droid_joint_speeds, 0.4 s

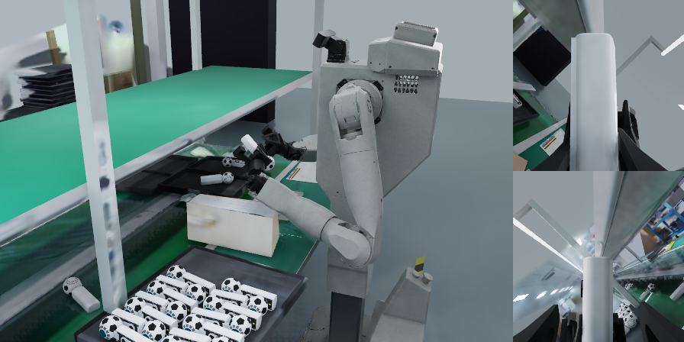R joints 4 -50 31 125 -92 0 29, 409 -45 350, 42 82 39, 70 -2 -71, 58. L joints -17 22 -10 -125 69 32 34, 393 29 337, 37 -87 31, -70 -4 71, 29. Camera -271 1679 903, 35 -87 -34, -93 -37 0

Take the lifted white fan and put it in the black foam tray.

[0.02, 0.01, -0.01, 0.03, 0.00, 0.02, -0.01, 0.34, 0.02, -0.03, -0.03, 0.01, 0.00, 0.00, -0.01, 1.00]
